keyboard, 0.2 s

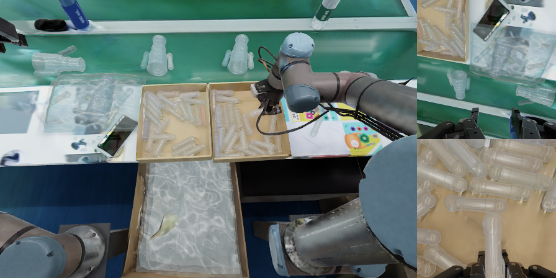R 230 712 390, -2 100 -5, -32 4 95, 22. L -403 342 336, 7 84 54, -98 16 -12, 46. Camera 757, 2 94 35, 100 -2 0

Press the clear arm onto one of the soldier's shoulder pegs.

R> a4 r1 w3 k3 q6 j2 x22 L> x1
